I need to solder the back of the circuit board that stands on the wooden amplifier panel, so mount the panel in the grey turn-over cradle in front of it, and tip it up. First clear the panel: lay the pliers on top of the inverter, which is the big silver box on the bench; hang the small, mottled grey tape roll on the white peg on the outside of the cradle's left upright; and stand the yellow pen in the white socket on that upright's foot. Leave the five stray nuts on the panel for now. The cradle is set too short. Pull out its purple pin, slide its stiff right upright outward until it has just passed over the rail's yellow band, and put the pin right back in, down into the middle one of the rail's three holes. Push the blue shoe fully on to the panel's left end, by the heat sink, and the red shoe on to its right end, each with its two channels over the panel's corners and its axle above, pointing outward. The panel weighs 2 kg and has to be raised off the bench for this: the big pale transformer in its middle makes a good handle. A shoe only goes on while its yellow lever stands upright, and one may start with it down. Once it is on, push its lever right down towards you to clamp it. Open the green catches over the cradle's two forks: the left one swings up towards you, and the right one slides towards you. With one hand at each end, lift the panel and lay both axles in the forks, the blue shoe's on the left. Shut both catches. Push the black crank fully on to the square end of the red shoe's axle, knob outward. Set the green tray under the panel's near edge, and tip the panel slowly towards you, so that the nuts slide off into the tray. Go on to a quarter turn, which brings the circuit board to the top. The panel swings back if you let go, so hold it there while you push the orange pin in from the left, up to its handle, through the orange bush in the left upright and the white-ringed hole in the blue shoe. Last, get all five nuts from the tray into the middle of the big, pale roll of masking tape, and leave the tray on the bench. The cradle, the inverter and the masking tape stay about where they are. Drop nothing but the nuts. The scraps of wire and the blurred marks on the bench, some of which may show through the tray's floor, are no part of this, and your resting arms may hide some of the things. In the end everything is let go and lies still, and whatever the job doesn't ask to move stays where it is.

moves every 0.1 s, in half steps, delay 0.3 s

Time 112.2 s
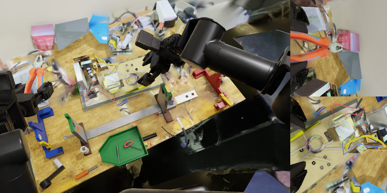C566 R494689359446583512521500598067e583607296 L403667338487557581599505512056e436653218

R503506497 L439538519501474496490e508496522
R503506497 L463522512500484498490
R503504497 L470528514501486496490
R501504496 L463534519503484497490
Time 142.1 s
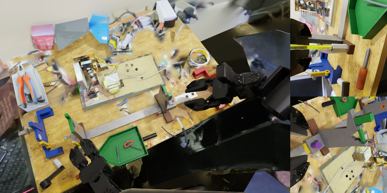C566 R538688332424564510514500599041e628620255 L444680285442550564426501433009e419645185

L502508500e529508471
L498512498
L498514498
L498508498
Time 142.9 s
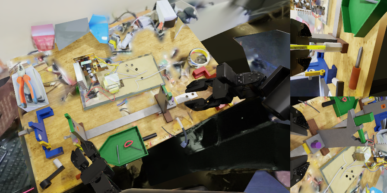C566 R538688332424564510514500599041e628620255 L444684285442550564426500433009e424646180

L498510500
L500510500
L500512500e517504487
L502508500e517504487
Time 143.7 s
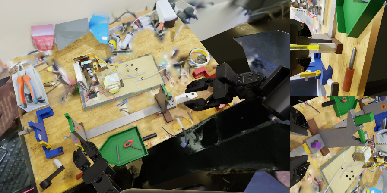C566 R538688332424564510514500599041e628620255 L444687285442550564426501433009e429647177

hold
R483516502 L500500500500500500519
R466530505 L500500500500500500519
R456540505 L500500500500500500516
R455542509 L500500500500500500507
R455540509
R459538508
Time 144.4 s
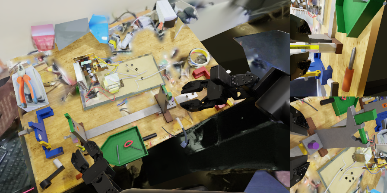C566 R533692332424564510513500599041e625624256 L444687285442551564426500433023e429647176

R478522506500500500460 L517486479e515498479
R495508503500500500460 L535472461e524496466
R503502503500502498469 L527482469
R502500500500500500483 L518472483504510501500
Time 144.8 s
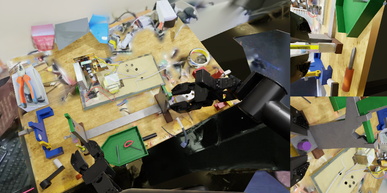C566 R524699333423564510513501599036e618630259 L445687284442550564426500433027e429647176

R502500500500500500483 L515450489507518504500
R504502501500500500483 L505440505507522506500
L491438525509524506500e443466500
L482444529509522506500e444466502
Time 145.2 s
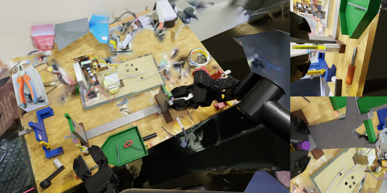C566 R524700333424564510513501599019e617631259 L449680280444548568423501436027e429645172

L478458528511524506505
L478464534514528509505
R502484500 L475490538510520508500
R502470500 L477516540505512505500
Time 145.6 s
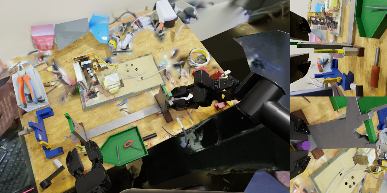C566 R524700333423564510513500599019e617630259 L448669284455542579413501450028e418638171

R500458502 L476524546502506502500
R499454504 L475518550
R512460503499512496490 L485506532502498500468
R522466501498524491490 L494500511502498500468
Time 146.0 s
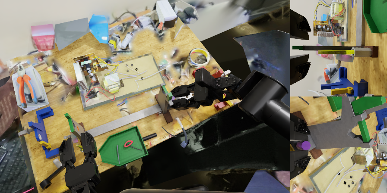C566 R524696333424564510513501599019e619629259 L444669292465535587407500463032e409632173

R521480486496530491490 L500500502500500500478
R515490477494532490490 L500500500500500500488
R506494464494532490490 L500500500500500500488
R498490463495534493490 L500500500500500500488
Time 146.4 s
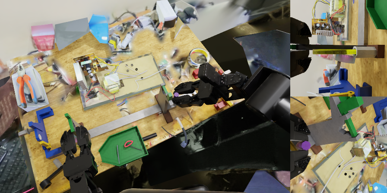C566 R528690334428567518526502596019e623625257 L442670297465534587407500462012e410634176

R483490455495534495490e478550458 L500500500
R475492454497534495490e457570454
R465488452498536498490 L500502500
R465488456499536496490
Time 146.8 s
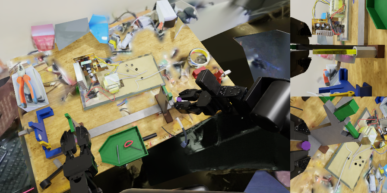C566 R530689328440573532551503586019e623628251 L442670297465534587407500462012e410634176

R457488460500536498490 L500500500
R454488468502536500490e396568449
R451492473500536502490e398552453
R449494481502536500490
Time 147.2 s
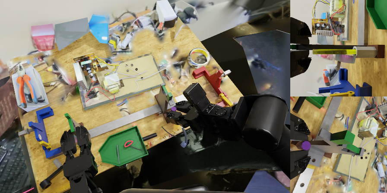C566 R524689319454576546572502569019e609644240 L442670297465534587407500462012e410634176

R444496492502536500490
R442498502502536502490
R443496527505536503490e440508505
R445498537505534503490e457502528
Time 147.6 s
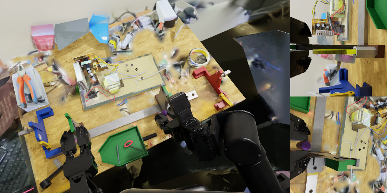C566 R515687315470575559589500546019e587655231 L442670297465534587407500462012e410634176

R466500525504518501490
R472500525502512502490
R482500537504516501490
R478496536503514503490e492496539
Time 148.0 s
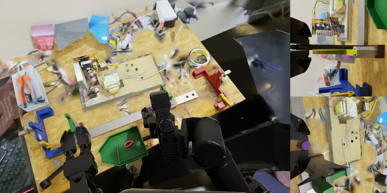C566 R505686321484572567597500522019e573658230 L442670297465534587407500462012e410634176

R486498517502508500490e514496540
R507498514
R515500507
R520498511
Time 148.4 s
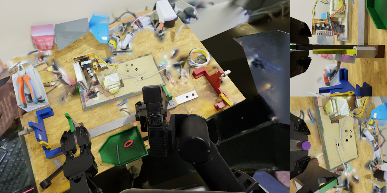C566 R502686327490571570599501512019e569657235 L442670297465534587407500462012e410634176

R511496506e530494523
R509498504e533494526
R509498506
R513498507
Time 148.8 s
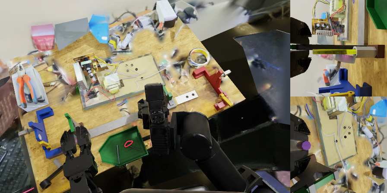C566 R504686328491571570599501512019e573657238 L442670297465534587407500462012e410634176

R516498510
R522498511e525494516
R524498511e527492518
R522498513
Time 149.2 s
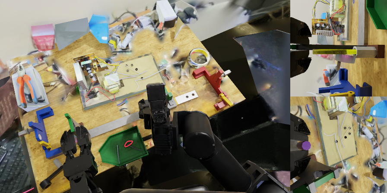C566 R504686328489571570599502513019e577656240 L442670297465534587407500462012e410634176

R516498512
R516498512
R516498512
R516498512
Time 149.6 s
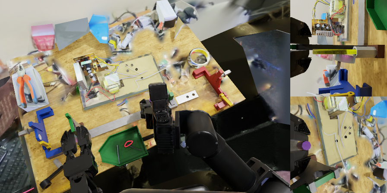C566 R505686328488571569599502514019e580655242 L442670297465534587407500463012e410634176

R516498512
R516498512
R516498512
R527498516
R540498521
R554498526503504497490
R552496526
R546494524 L496500499
R546496524 L496500499
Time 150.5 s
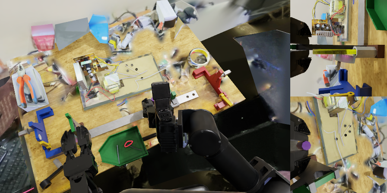C566 R508687329488571569599502514019e582655243 L442670297465534587407500463012e410634176

R544496522 L496500499
R540494521 L496500499
R535494518 L496500499
R525494516 L496500499
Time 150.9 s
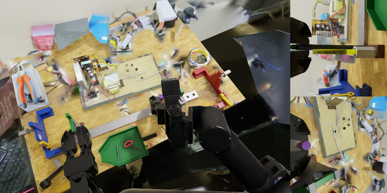C566 R515687332488571569599502514019e587654243 L442670297465534587407501463012e410634176

R524496513 L496500499
R524496513 L496500499
R527496516 L496500499
R529496517 L496500501
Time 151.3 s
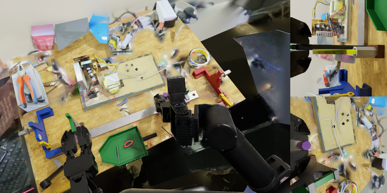C566 R518687333488571569599502514019e590653243 L442670297466534587407501463012e410634176

R528496514 L496500501
R526496514 L496500499
R520496512 L494500499
R516496510 L494500499
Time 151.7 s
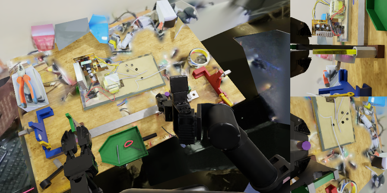C566 R520687334488571569599502514019e592652243 L442670297465534587407501463012e410634176

R516496510 L494500499
R516496510 L496500499
R516496510 L496500499
R516496510 L494500499
R516496510 L494500499
R516496510 L496500499
R520496512 L496500499
R526496514 L494500499
R526496514 L494500499
R520496512 L494500499
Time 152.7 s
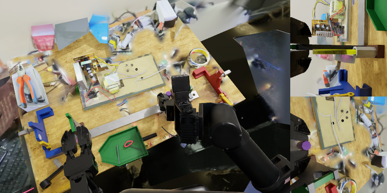C566 R521687335488571569599502514019e593652243 L442670297466534587407501463012e410634176

R514496509 L494500499
R514496509 L494500499
R514496509 L494500499
R514496509 L494500499
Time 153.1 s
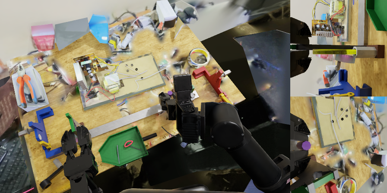C566 R523687335488571569599502514019e593652243 L442670297466534587407501463012e410634176

R514496509 L494500499
R514496509 L494500499
R514496509 L494500499
R514496509 L494500499
R514496509 L494500499
R514496509 L494500499
R514496509 L494500499
R495496487500500498490 L494500499
R477496466500498498490 L494500499
R486500450497482497490 L494500499
R506502444492468498490 L496500499
R534500456495466497490 L496500499
R535500461497466497490 L494500499
R536500465498464498490 L494500499
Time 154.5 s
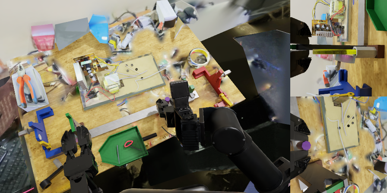C566 R521687328484573566597501523019e596651241 L442670297466534587407501463012e410634176

R536500467498464500490 L496500499
R540502476498466500490e575440494 L496500499
R537502479500466500490e569434494 L494500499
R537502488500466500490 L494500499
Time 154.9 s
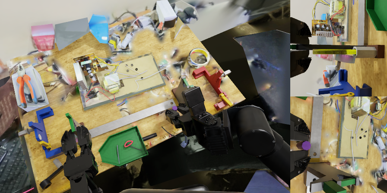C566 R527688319467575557588502548019e614641241 L442670297466534587407501463012e410634176

R534504493500464502490 L496500499
R534504505503464503490 L496500499
R535508510503466503490 L494500499
R531510519502466502490 L494500499
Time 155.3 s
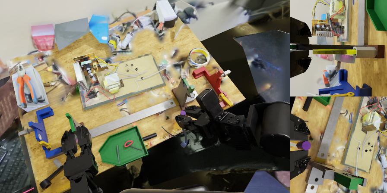C566 R534688315452575546572504569019e628627241 L442670297466534587407501463012e410634176

R529510529503466503490 L496500499
R523508546505468505490 L496500499
R519508553505468507490 L494500499
R513506562505472507490 L494500499
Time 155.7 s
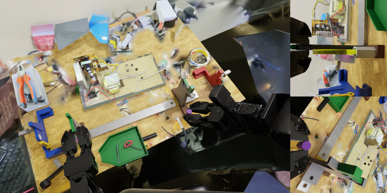C566 R539689318439572532551504586019e635615244 L442670297466534587407501463012e410634176

R510504559505480507490 L496500499
R505502552505484507490 L496500499
R503502535503490503490 L494500499
R501502531502492502490 L494500499
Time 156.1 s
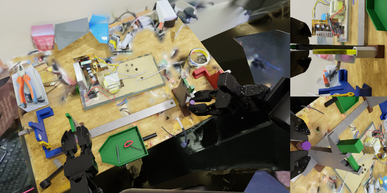C566 R542690327430568519529503596019e632616249 L442670297466534587407501463012e410634176

R498500526502492502490 L496500499
R498500526503494503490 L496500499
R498498520502494502490 L494500499
R499500516 L494500499
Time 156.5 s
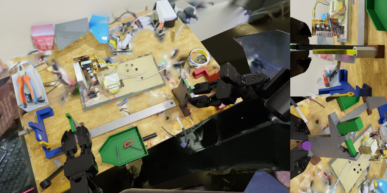C566 R543691334426566514520502598019e628621253 L442670297466534587407501463012e410634176

R499500516502498502490 L496500499
R497500514502496502490 L496500499
R499502514502496502490 L494500499
R497498512 L494500499
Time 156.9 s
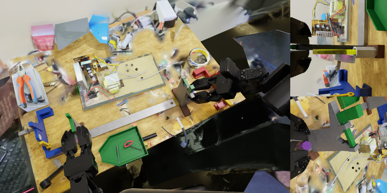C566 R543691338425565512517501599019e625623256 L442670297466534587407501463012e410634176

R499500506 L496500499
L496500499
L494500499
L494500499
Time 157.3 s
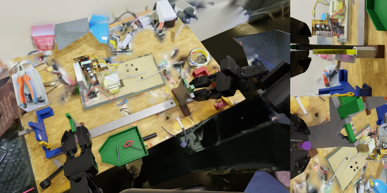C566 R543691340424564511515501599019e624624257 L442670297466534587407501463012e410634176

L496500499
L496500499
L494500499
L494500499
R493500496 L496500499
R485500493 L496500499
R481500492 L494500499
R483500492 L494500499
R485500493 L496500499
R483500492 L496500499
